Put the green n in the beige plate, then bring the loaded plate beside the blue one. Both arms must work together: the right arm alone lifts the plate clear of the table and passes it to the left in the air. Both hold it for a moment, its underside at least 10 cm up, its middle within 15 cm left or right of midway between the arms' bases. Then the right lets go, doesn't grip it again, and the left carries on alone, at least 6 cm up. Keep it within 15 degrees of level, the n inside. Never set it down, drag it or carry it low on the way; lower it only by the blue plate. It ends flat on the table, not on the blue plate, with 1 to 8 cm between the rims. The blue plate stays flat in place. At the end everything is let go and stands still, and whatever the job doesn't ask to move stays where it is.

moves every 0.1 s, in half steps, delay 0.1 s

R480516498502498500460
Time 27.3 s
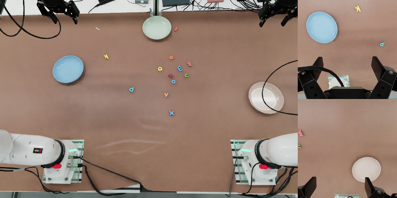C571 R626662389502599485600498499089e633592282 L402657396499600496600501494089e376592282

R462534495502498500460
R440552493504496500460
R424562491504496502472
R418564489506498502489
R438544489506500502494
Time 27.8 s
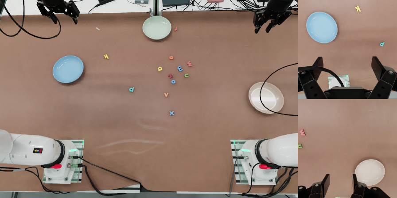C571 R619669389503599485600497503043e632592282 L402657396499600496600501494089e376592282

R440542487506500502500
R438544487506500504500
R428550487506500504500
R440540487506500504500
R436542485506500504500
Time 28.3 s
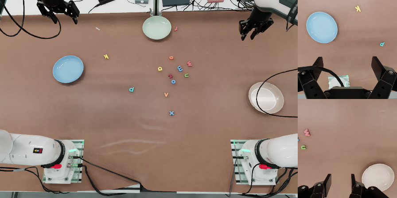C571 R608679388503599487600497505040e631592282 L402657396499600496600501494089e376592282

R432546487506500504500
R424552487506500504500
R440542489506500504500
R436544491
R434550493504500504500
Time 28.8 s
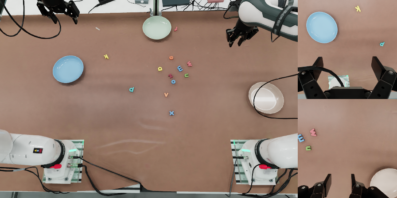C571 R597688386503599490600498508040e629592282 L402657396499600496600501494089e376592282

R424556493506500504500
R436546493
R434548493
R432550493504500504500
R424556493506500504500
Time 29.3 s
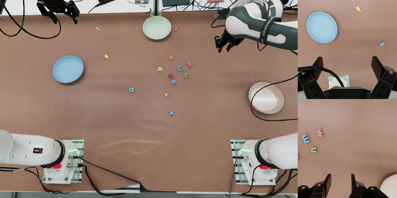C571 R586697384503600492599498510040e627593284 L402657396499600496600501494089e376592282

R438546495
R438548493504500502500
R438552495
R430558495506500502500
R444546497
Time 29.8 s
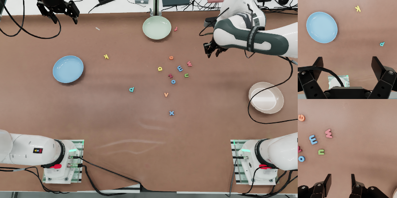C571 R575707383501600494599499512040e624594288 L402657396499600496600501494089e376592282

R444552497504498500500
R444556497506498500500
R440564499506498500500
R452552499506498498500
R452558499506498498500
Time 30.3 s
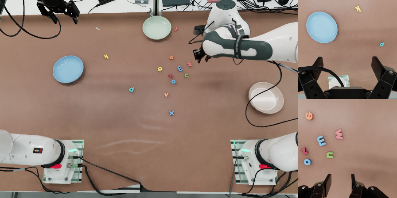C571 R564718381500600496599501514040e620597293 L402657396499600496600501494089e376592282

R452562501506498498500
R446570501506500500500
R456556501
R462558501506500500500
R468554506
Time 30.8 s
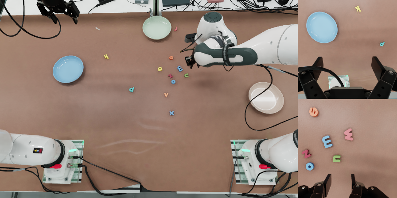C571 R556730380500600497599501516040e616601299 L402657396499600496600501494089e376592282

R470552506
R474548506
R476542506
R480526508
R484520510
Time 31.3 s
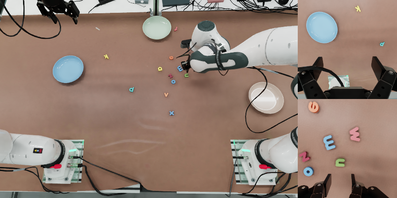C571 R553739379500600498599501517040e613604304 L402657396499600496600501494089e376592282

R486516512
R488516514
R488518514
R488518514
R488520514504500498500
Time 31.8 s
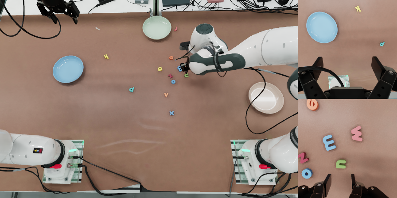C571 R552743378500600498599501517040e612606306 L402657396499600496600501494089e376592282

R488516514
R488510514
R488504514
R490500514
R492498514
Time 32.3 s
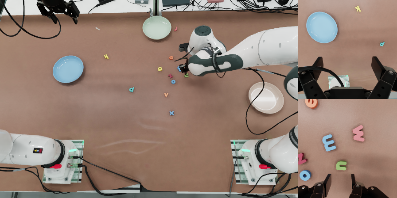C571 R552745378500600498599500517040e611607307 L402657396499600496600501494089e376592282

R494498512
R496500508
R498502504
hold
hold
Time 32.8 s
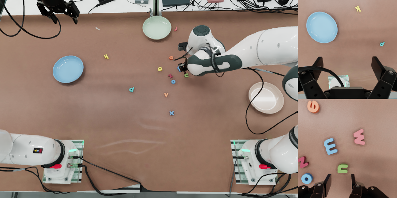C571 R550745380500600499599500517040e610608307 L402657396499600496600501494089e376592282

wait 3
R500518500
R500538502
R500554502
R498564500
R498558500
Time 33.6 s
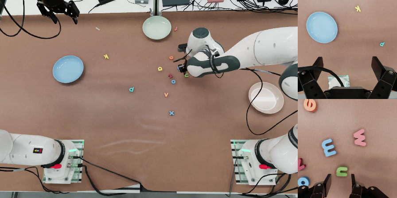C571 R551750380500600500599500517040e609609309 L402657396499600496600501494089e376592282

R496546500
R498526502
R498510502
hold
R500494502
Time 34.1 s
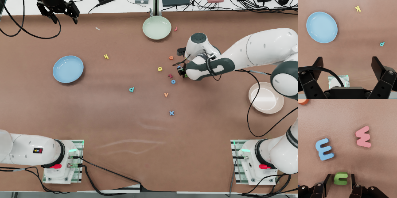C571 R550758380500600499599500517040e607613313 L402657396499600496600501494089e376592282

R500496500
hold
hold
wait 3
R502498498500500500460
R502498498500500500460
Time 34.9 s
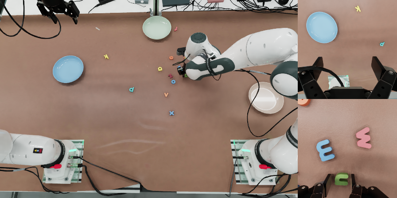C571 R550757381500600500599500517039e607613313 L402657396499600496600501494089e376592282

R502498498500500500462
R502498498500500500476
R502498498500500500476
R502498498500500500476
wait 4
R502478498
R502460498
R502432498
R504410494
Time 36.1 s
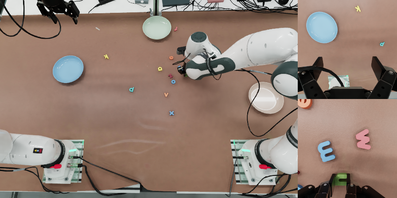C571 R550755381500600500599500516024e607612312 L402657396499600496600501494089e376592282

R504414490
R500424484
R498454480
R496480478494500504490
R496496480494500504490
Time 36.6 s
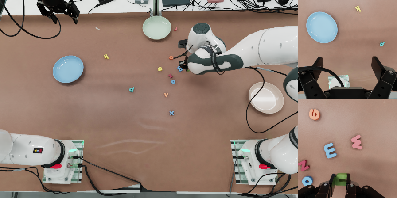C571 R551741383502600503599498517024e610607306 L402657396499600496600501494089e376592282

R496504482494500504490
R494502484494500504490
R494500486494500504490
R494500490494500504490
R498498494
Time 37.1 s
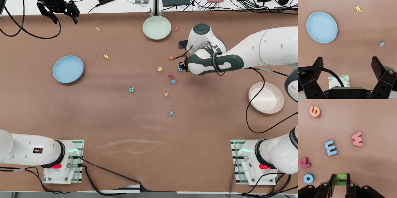C571 R550742381501600501599499516024e611606305 L402657396499600496600501494089e376592282

hold
hold
hold
hold
hold
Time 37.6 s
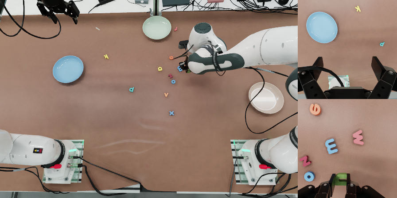C571 R551742380500600499599500516024e611606306 L402657396499600496600501494089e376592282

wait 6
R524500492
R548500485502502500490
R576500473
R594498465502504500490
R603496461504506502490
R578494471504504502490
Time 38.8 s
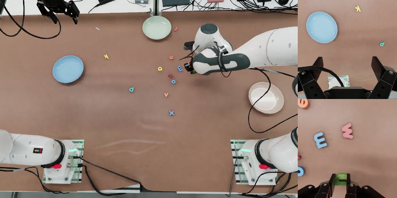C571 R560742377501600498599500515024e614603303 L402657396499600496600501494089e376592282

R576494469506504502490
R576494469506504502490
R586498465506504502490
R572498473506504502490
R576496473506504502490
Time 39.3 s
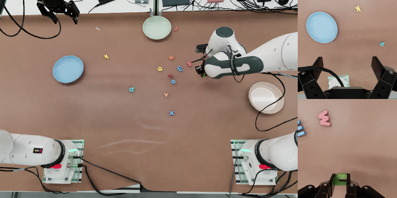C571 R574741372501600497599500513024e620598296 L402657396499600496600501494089e376592282

R578494471506504502490
R588496467506504502490
R570496475506502502490
R574494473506502500490
R576494471506504502490
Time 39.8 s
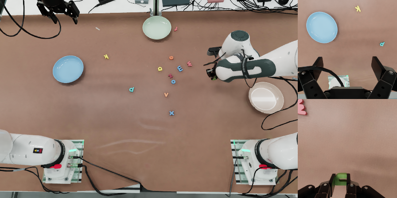C571 R588741367501600497599500510024e625595290 L402657396499600496600501494089e376592282

R586494467506504502490
R570494475506504502490
R572492473506504502490
R574492473508504502490
R584492469508504502490
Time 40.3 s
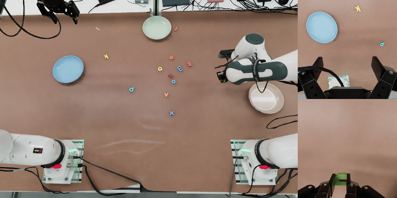C571 R602741362501600497600500508024e628592284 L402657396499600496600501494089e376592282

R568494475508502500490
R572492475506502500490
R574492473506502500490
R586492471506504500490
R570494477508504500490
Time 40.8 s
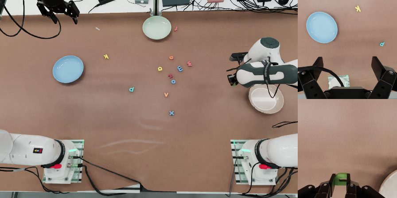C571 R616740357500600496600500506024e632591278 L402657396499600496600501494089e376592282

R572492475508502500490
R574492473508502500490
R586492471508502500490
R572492479508502498490
R574492477508502498490
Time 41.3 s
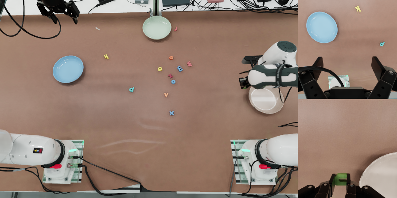C571 R630740351499600496600501503024e635590272 L402657396499600496600501494089e376592282

R578492475508500498490
R588492471508500498490
R574492477508500496490
R576494477508500496490
R576494475508500496490
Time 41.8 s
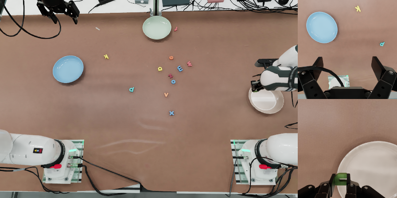C571 R644740346498600497600502500024e637589267 L402657396499600496600501494089e376592282

R586496473508502496490
R570496479508500496490
R564518481508500496490
R556540483506500496490
R558558483506500496490
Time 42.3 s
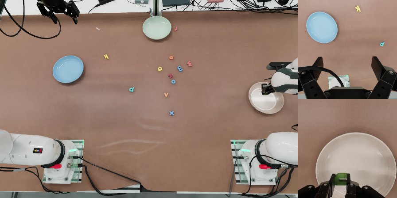C571 R656740342498600498600502498024e639589265 L402657396499600496600501494089e376592282

R546578487
R534590494
R522586500
R512576504
R508552508
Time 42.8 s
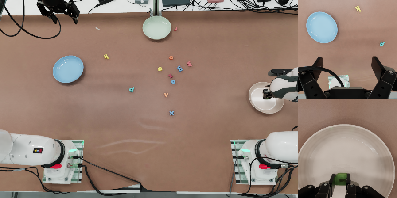C571 R662751338499600500600501497024e641590274 L402657396499600496600501494089e376592282

R506532514
R506516518
R504508518
R504508518502498498514
R504508516502498498513
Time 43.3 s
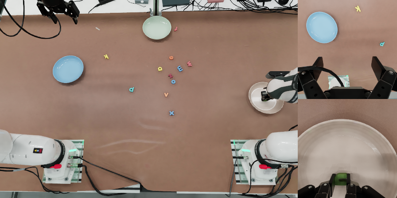C571 R662755338499600499600501498024e642592282 L402657396499600496600501494089e376592282

R504508512502498498513
R504510508500500498505
R504508502
R504506500
hold
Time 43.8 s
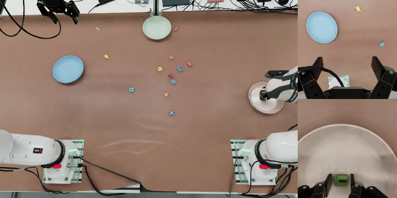C571 R663756340500600500600500499037e642593284 L402657396499600496600501494089e376592282

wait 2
R498496500
R498496500
R504474500
R512450498
R534418498502500506491
R552388495502500514491
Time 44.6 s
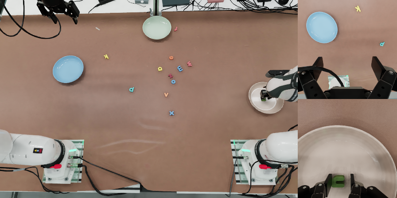C571 R665755340500600499600500498037e643592283 L402657396499600496600501494089e376592282

R570398493504498528492
R582420489503498540500
R580454487503498548500
R574482491501498544500
R556500497500496534500
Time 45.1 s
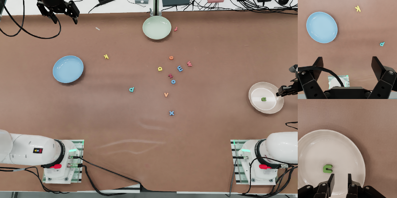C571 R678741340479598502598521497028e646591271 L402657396499600496600501494089e376592282

R550512499496496528500
R542518499494494524500
R540516497494494522500
R538514495496496520500
R534508494496496518500
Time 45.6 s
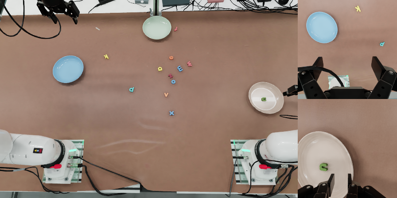C571 R685742340463593502593537498028e649593282 L402657396499600496600501494089e376592282

R524504494498498514500
R520502494498498512500
R518500494500498514500
R518500492500498516500
R520500492500498516500
